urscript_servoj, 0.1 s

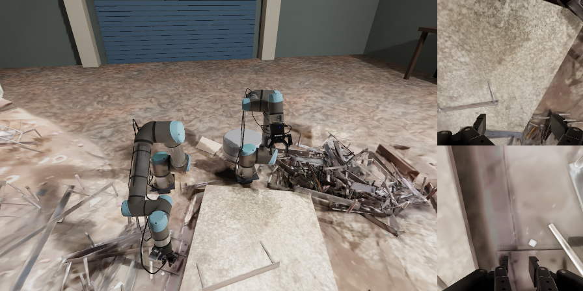R joints 81 -59 93 -123 -89 -159, 656 -269 114, -1 2 -100, -50 -87 -1, 31. L joints 71 -127 113 -104 -81 -15, 377 360 486, 48 0 -88, 2 100 1, 88. Camera 1375 -144 1206, -84 15 -53, 17 98 0
servoj([1.4213, -1.0280, 1.6210, -2.1543, -1.5534, -2.7697]) # right
rq_move(164) # right
servoj([1.2459, -2.2101, 1.9658, -1.8101, -1.4158, -0.2682]) # left
rq_move(0) # left

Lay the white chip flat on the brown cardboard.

servoj([1.3637, -1.0358, 1.6956, -2.2295, -1.5717, -2.9340]) # right
rq_move(163) # right
